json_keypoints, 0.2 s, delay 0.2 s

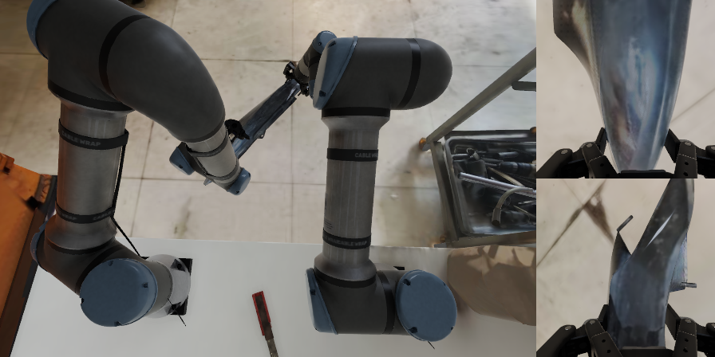R 764 -72 90, 19 24 -95, -60 -74 -31, 70. L 433 185 70, -1 1 -100, -63 -78 0, 71. Camera 56 4 1019, 31 2 -95, 4 -100 0
{"right": {"points": [740.5, -100.5, 204.3, 790.6, -38.3, 104.0, 736.9, -104.9, 76.2]}, "left": {"points": [433.8, 184.6, 189.8, 403.7, 150.0, 69.8, 461.3, 221.0, 69.8]}}

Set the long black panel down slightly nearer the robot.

{"right": {"points": [710.5, -121.8, 205.1, 756.3, -81.3, 98.7, 720.3, -113.2, 83.1]}, "left": {"points": [457.1, 211.0, 190.0, 437.8, 194.9, 69.9, 476.4, 228.8, 70.1]}}
